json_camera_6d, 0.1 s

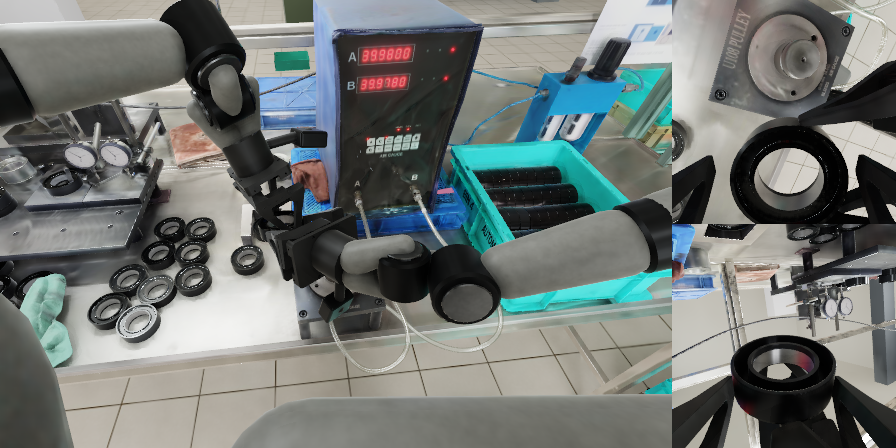R -67 9 486, -64 -29 71, -76 37 -54, 61. L -81 -9 502, 32 77 55, 49 36 -79, 88. Base. Camera 564, 0 -70 -71
{"right": {"position": [-0.067, 0.009, 0.486], "rotation": [0.104, 0.886, 0.452, -0.757, 0.365, -0.542], "gripper": 0.061}, "left": {"position": [-0.081, -0.009, 0.502], "rotation": [0.812, -0.523, 0.260, 0.488, 0.363, -0.794], "gripper": 0.088}, "base": [0.000, 0.000, 0.000]}

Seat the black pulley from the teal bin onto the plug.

{"right": {"position": [-0.068, 0.003, 0.486], "rotation": [0.097, 0.883, 0.460, -0.759, 0.364, -0.540], "gripper": 0.051}, "left": {"position": [-0.081, -0.008, 0.503], "rotation": [0.812, -0.523, 0.259, 0.488, 0.365, -0.793], "gripper": 0.058}, "base": [0.000, 0.000, 0.000]}
